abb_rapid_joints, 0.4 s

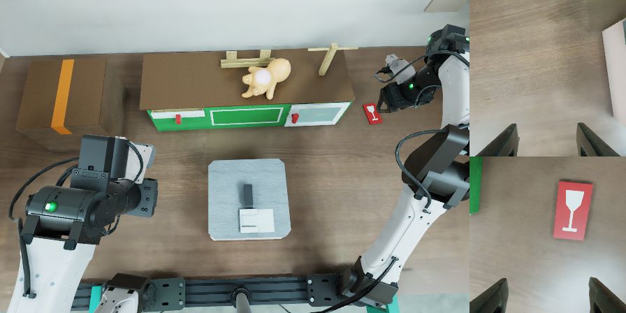R joints -22 135 129 -78 -6 -34, 454 -410 118, 12 7 -99, 22 -97 -4, 51. L joints -10 61 63 -72 2 1, 213 211 212, 32 -7 -94, -17 -98 2, 39. Camera 68 28 791, 35 -1 -94, -3 -100 0
T_ROB_R: MoveAbsJ [-21.8,135.4,129.0,-78.1,-6.1,-34.3], vmax, fine, tool0;
T_ROB_R: g_MoveTo 51.1;
T_ROB_L: MoveAbsJ [-9.9,60.9,62.6,-72.1,1.6,0.9], vmax, fine, tool0;
T_ROB_L: g_MoveTo 39.0;

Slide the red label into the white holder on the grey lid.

T_ROB_R: MoveAbsJ [-21.3,146.7,144.5,-84.2,-1.8,-31.4], vmax, fine, tool0;
T_ROB_R: g_MoveTo 56.3;
T_ROB_L: MoveAbsJ [6.9,56.1,61.2,-71.0,13.6,25.5], vmax, fine, tool0;
T_ROB_L: g_MoveTo 40.2;
